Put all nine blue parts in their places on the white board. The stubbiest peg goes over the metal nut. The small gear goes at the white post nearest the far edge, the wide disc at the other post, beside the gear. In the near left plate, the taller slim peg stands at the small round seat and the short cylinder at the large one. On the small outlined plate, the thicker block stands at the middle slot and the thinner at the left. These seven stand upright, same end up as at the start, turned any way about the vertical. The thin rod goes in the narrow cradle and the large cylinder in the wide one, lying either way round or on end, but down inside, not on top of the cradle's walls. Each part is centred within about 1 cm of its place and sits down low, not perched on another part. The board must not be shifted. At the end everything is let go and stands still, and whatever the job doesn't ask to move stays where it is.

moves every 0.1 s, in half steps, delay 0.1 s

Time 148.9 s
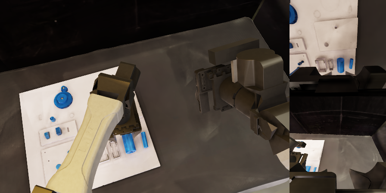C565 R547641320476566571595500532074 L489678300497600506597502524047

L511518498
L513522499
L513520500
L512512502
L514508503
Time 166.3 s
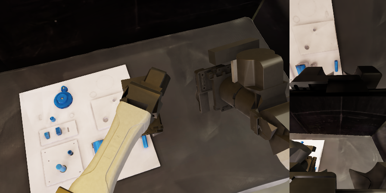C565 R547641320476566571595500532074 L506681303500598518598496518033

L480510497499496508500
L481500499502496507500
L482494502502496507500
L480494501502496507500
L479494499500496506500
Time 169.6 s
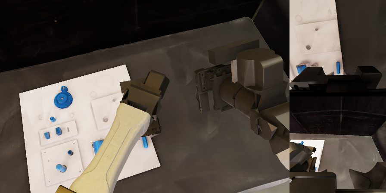C565 R547641320476566571595500532074 L504684303497598519598500519033

L499528497
L500522500
L500524500
L500522500
L498522499
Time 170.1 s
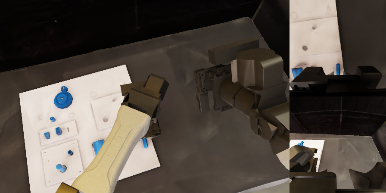C565 R547641320476566571595500532074 L504688303497598519598500519033

L498522499
L498522495
L498518495
L498514495
L498512495
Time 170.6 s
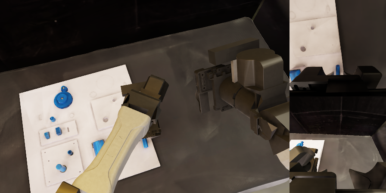C565 R547641320476566571595500532074 L505689304497598520598499519033

L498512495
L498512495
L498512495
L498512495
L497508497
L499508497
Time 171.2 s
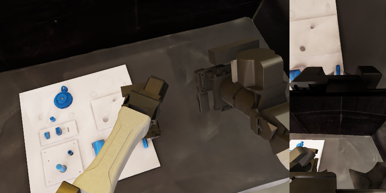C565 R547641320476566571595500532074 L504690303497598519598499519033

L498504499
L498504499
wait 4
L500502500501500503467
L500502500499500502467
L500502500500500500481
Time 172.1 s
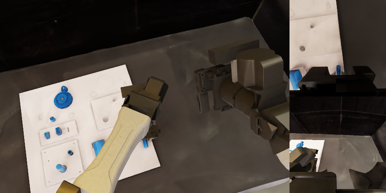C565 R547641320476566571595500532074 L504691303496598519598500519015

L497500501500500500490
L500500500500500500490
L502500501500500500490
L500482500
L498464499
L474444490496496499490
L449428481494492498490
L426436470492490497490
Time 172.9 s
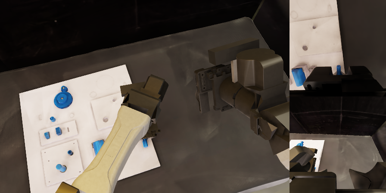C565 R547641320476566571595500532074 L503688303495598518598501520011

L413442466492490497490
L418458461492492497490
L451474471492498497490
L467492475493502495490
L473498480493502495490
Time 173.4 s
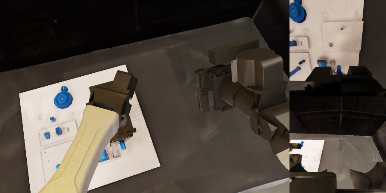C565 R547641320476566571595500532074 L486681299493599514595503530011

L472500477494502493490
L473494486498502493490
L477488492502502494490
L490490498504502495490
L500494504506504496490
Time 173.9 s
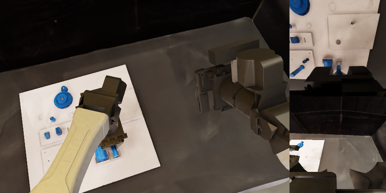C565 R547641320476566571595500532074 L481683295493599508595504532011

L503500503504504495490
L504504501504504495490
L502504501504504495490
L504502501504504495490
L505494504504504495490
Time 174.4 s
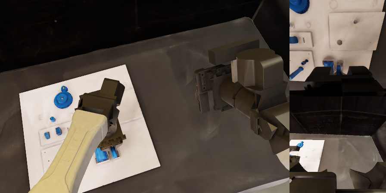C565 R547641320476566571595500532074 L480686294493599508595504532011

L506488507504504495490
L507486505504504495490
L508486503504504495490
L507486505504504495490
L505486504504504495490
L505486504504504495490
L503488503503504497490
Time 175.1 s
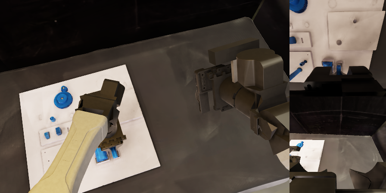C565 R547641320476566571595500532074 L480687294494599509595503531011

L501490503
L502496501
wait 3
L499506502501498498490
L499510504
L499516502
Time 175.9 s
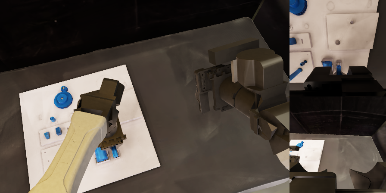C565 R547641320476566571595500532074 L481685295496599510595501530011

L498522499
L496524500
L494522504
L493520506
L494526504
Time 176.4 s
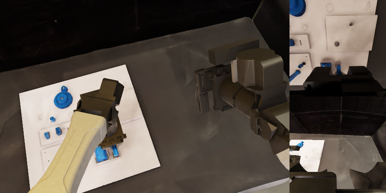C565 R547641320476566571595500532074 L481686296497599512595499530011

L497532503
L497532501
L499536497493500502490
L496542492491500501490
L497542490491498501490
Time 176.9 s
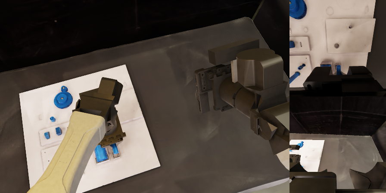C565 R547641320476566571595500532074 L481686298497599514595498530011

L495542490489498502490
L496538488489498502490
L495536490489498502490
L495536490489498502490
L495536490489498502490
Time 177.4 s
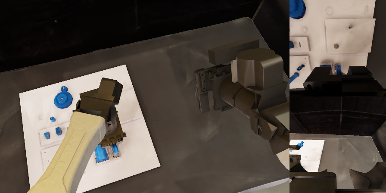C565 R547641320476566571595500532074 L481687298497599515595498530011

L495532490490498503490
L500500500500500500490
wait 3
L500496500
L500492500
L500490494497500501490
L500486489495500502490
L498484482493500502490
L500484483493500502490
L500486487
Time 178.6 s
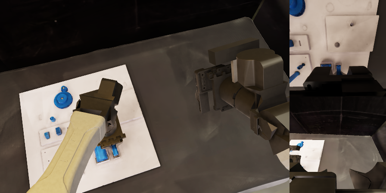C565 R547641320476566571595500532074 L481687296497599512595499530011

L502486494
L503486499
L504486501
L503486503
L503488503
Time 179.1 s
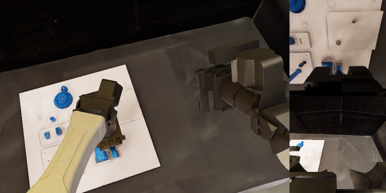C565 R547641320476566571595500532074 L480686295497600509595501530011

L501490503
L500494500
L500496500
L500496500
L500496500
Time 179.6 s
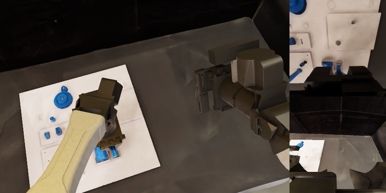C565 R547641320476566571595500532074 L480686295497599509595500530011

L500496500
hold
L500496500
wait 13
L503508497
L504514495497500501490
L503512497
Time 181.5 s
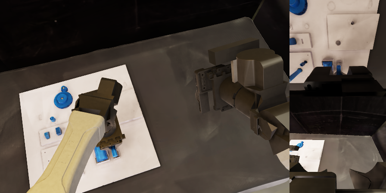C565 R547641320476566571595500532074 L480685295497599510595500530011

L504514500
L504518500
L502520505
L500520511
L501518515
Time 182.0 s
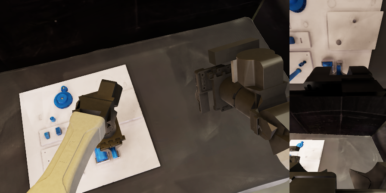C565 R547641320476566571595500532074 L480687294497599509595500531011

L501524515
L501530513
L501530513
L501534509
L500540504
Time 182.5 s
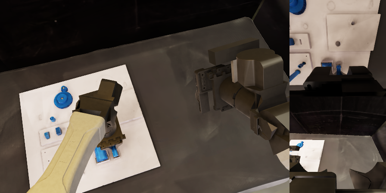C565 R547641320476566571595500532074 L481687296497599511595499531011

L501540503
L500538500493502502490
L499538497492502504490
L498536495490502503490
L498536495490502503490
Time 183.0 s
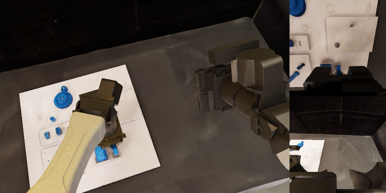C565 R547641320476566571595500532074 L481687297497599513595498531011

L498536495490500503490
L498532495493500502490
L500500500500500500490
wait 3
L500496500
L500490500
L500488494497500501490
L500486489496500500490
L500482483493502502490
L499482485493502502490
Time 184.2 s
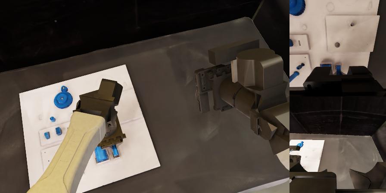C565 R547641320476566571595500532074 L481687296497599512595499531011

L501482492
L503484499
L504486501
L503488503
L503490503
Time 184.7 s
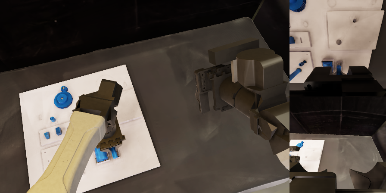C565 R547641320476566571595500532074 L480686294496600509595501531011

L503494503
L503498499
hold
hold
hold
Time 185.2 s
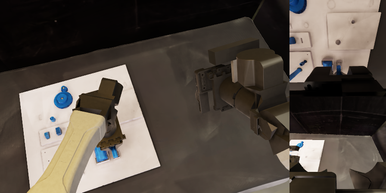C565 R547641320476566571595500532074 L481685295497600509595500531011

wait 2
L502502501
L503506499502500501490
L503512499
L503518499
L497518503
L495516509
L493516514
L493516514
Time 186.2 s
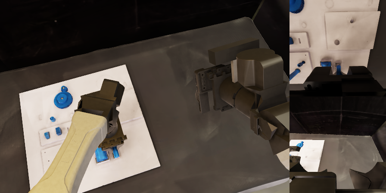C565 R547641320476566571595500532074 L481686295497599510595500530011

L493522514
L494526511
L495522509
L493524506
L493530506
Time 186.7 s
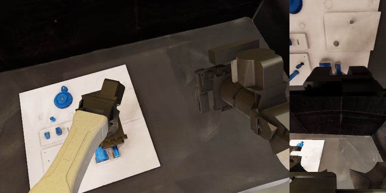C565 R547641320476566571595500532074 L482687296497599510595500530011

L493528506
L493528506
L494528504
L494528504
L494528504
L500500500
L500500500
L501496498
L498496499
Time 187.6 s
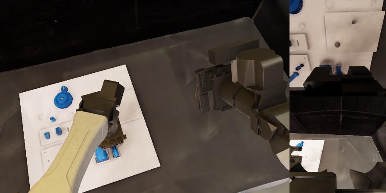C565 R547641320476566571595500532074 L481689296496599510595501530011

L498496499500500500514
L498496499500500500511
L498496499500500500511
L499496497
L499496497
L499496497
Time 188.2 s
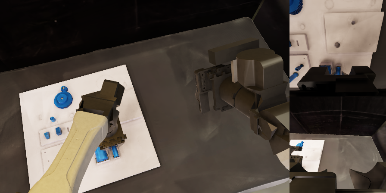C565 R547641320476566571595500532074 L481689296496599511595501530020

L499496497
L499486497
L500476496
L499462497
L499448502
L502430494506500500500
L504416484510500502500
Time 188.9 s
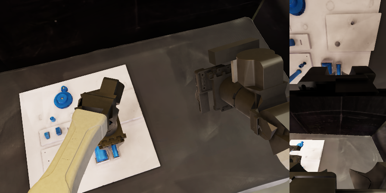C565 R547641320476566571595500532074 L481686296495599510595501530020

L504400472512498502500
L509380469518498502500
L510382472520498503500
L509392476519496505500
L502418482516496504500
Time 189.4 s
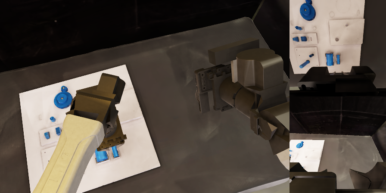C565 R547641320476566571595500532074 L482670292495599516596500528020

L499438485509494503500
L496458488507494505500
L496468494506494502500
L498474495506496502500
L499474497506496500500
